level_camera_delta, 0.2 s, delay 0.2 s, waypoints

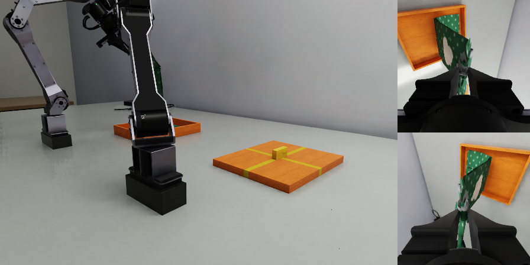R -194 -71 989, 19 79 58, -56 57 -60, 12. L -269 -71 1075, 57 79 21, 60 -58 55, 12. Camera 260, 0 23 97, 100 0 0

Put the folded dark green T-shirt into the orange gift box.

R460590450460501537488 L460590450461500540488
